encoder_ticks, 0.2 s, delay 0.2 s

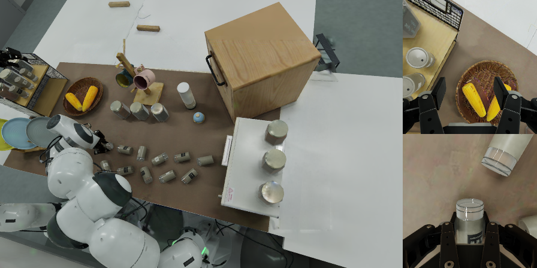R joints 42 34 13 -92 -7 125 122, 406 183 20, -1 0 -100, -90 -43 1, 40. L joints 9 24 15 -74 -18 118 -1, 725 643 306, 40 1 -91, 46 -87 19, 68. Camera 246 -572 936, 31 23 -92, 20 -96 -17
2521,2436,2193,999,1971,3468,3433,40,2155,2319,2214,1209,1841,3390,2036,68

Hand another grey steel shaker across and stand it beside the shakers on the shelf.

2515,2386,2197,1036,1985,3394,3434,0,2202,2030,2172,771,1505,3439,2399,68
